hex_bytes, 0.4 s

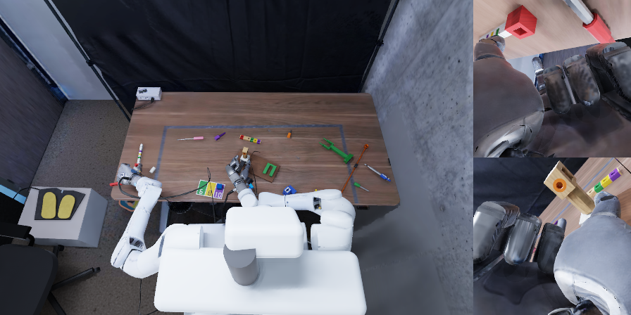R 3 1247 674, 44 0 90, 90 2 -44, 55, tips -58 -133 241, -54 -198 241, -25 -147 137, -3 -149 133, 15 -155 126. L -572 1261 645, -4 86 50, -100 -2 -5, 45, tips -76 139 228, -76 194 229, -35 153 129, -16 156 127, 5 164 120. Camera 1321, -2 88 48, 100 2 0

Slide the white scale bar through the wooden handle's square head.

74C8038628008008006568008008008008008008008008008008008008008008008377FC8EA8158067F78E480780E7FE800800800800800800800800800800800800
